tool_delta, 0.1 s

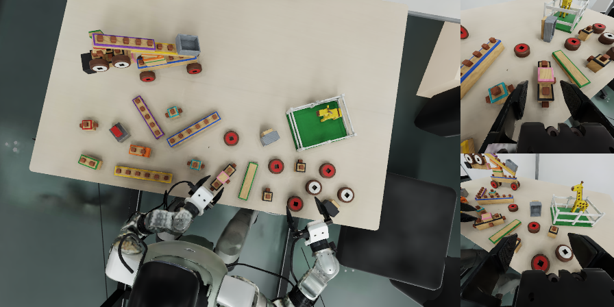R 211 808 -93, -28 37 89, 95 -4 31, 82. L -44 868 -34, 58 51 64, 74 0 -67, 53. Camera 935, 0 100 7, 100 0 0

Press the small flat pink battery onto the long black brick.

L502501500499500500499
